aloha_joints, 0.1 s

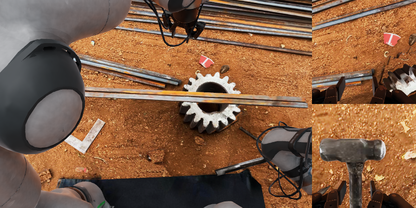R joints -34 5 -3 -167 0 171 29, 263 -430 23, -1 0 -100, -92 -40 1, 47. L joints 0 24 -26 -101 12 122 -15, 599 -14 213, 0 0 -100, -26 -97 0, 52. Camera 112 -5 860, 33 5 -94, 16 -99 0
[0.005, 0.411, -0.449, -1.768, 0.204, 2.129, -0.267, 0.59, -0.592, 0.094, -0.054, -2.913, 0.004, 2.991, 0.500, 0.53]

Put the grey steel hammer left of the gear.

[0.002, 0.423, -0.448, -1.753, 0.205, 2.123, -0.268, 0.58, -0.603, 0.121, -0.024, -2.909, 0.062, 3.028, 0.460, 0.07]
